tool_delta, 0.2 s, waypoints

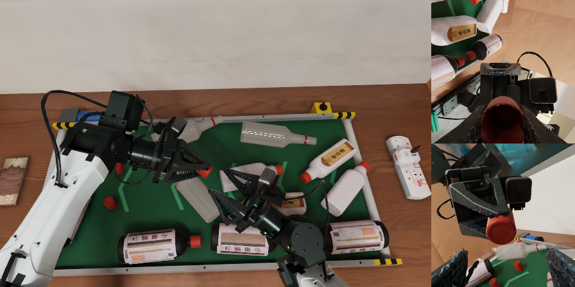R 1 559 210, -79 -25 57, 47 35 81, 65. L -41 538 235, 91 40 -8, 40 -90 15, 29. Camera 843, -2 88 48, 100 2 0

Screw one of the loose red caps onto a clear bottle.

R509494522501499500499 L500500500500500500471
